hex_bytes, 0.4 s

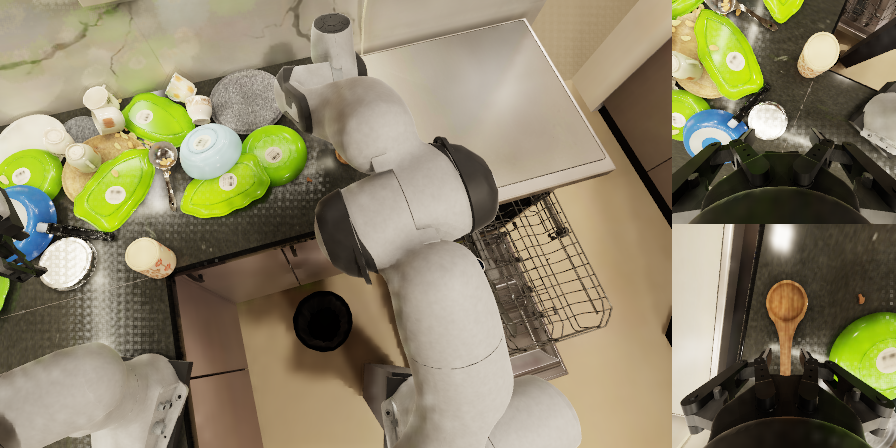R -7 854 587, 0 100 -1, -86 0 -51, 45. L -611 716 189, 1 100 1, 61 1 -80, 85. Camera 901, 0 94 33, 100 0 0

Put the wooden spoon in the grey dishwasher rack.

805801921800800800773800800800800800800000
